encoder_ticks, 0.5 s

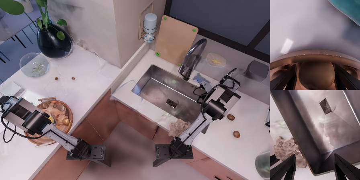R joints -44 127 95 -66 -20 -72, 317 -474 27, 13 35 -93, 46 -85 -25, 62. L joints 61 116 78 -42 -6 -26, 186 613 27, 0 20 -98, 100 -6 -1, 59. Camera -135 -20 968, 49 -1 -87, -1 -100 1
1548,3495,3124,1299,1819,1231,62,2739,3365,2932,1573,1984,1757,59

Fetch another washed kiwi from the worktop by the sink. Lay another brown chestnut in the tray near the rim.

1489,3554,3175,1296,1917,1124,62,2663,3285,2997,1459,1975,1731,60
